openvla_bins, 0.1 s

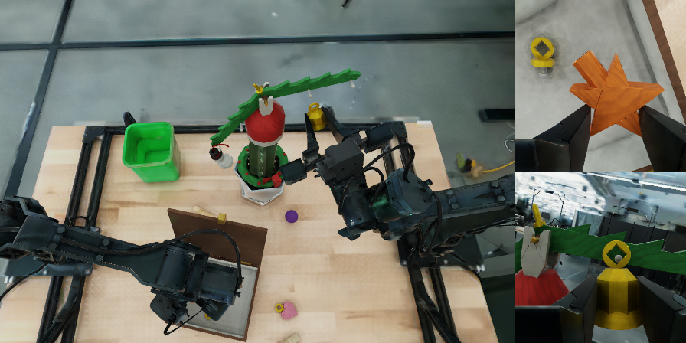R 102 -94 532, -36 -91 22, 92 -38 -8, 26. L -134 246 689, -1 41 91, -79 -56 25, 32. Camera 843, 1 -41 -91

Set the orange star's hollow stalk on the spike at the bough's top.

127 130 128 128 128 127 42 128 128 128 128 128 128 67
